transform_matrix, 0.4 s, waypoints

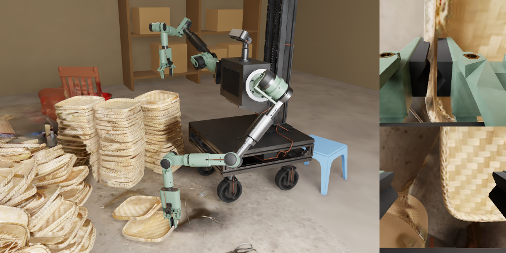R 260 -522 626, -5 -1 -100, 86 51 -5, 74. L 490 328 58, -6 10 -99, 77 -63 -11, 6. Camera 895 1678 1094, -32 -88 -34, -94 34 0
right matrix: -0.513 0.856 -0.055 0.260 0.858 0.514 -0.007 -0.522 0.022 -0.051 -0.998 0.626; gripper: 0.074
left matrix: 0.633 0.772 -0.062 0.490 0.773 -0.626 0.099 0.328 0.037 -0.111 -0.993 0.058; gripper: 0.006

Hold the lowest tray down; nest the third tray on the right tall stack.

right matrix: -0.478 0.878 -0.022 0.354 0.878 0.478 -0.008 -0.417 0.004 -0.023 -1.000 0.621; gripper: 0.075
left matrix: 0.633 0.772 -0.063 0.490 0.774 -0.626 0.099 0.328 0.038 -0.111 -0.993 0.058; gripper: 0.000
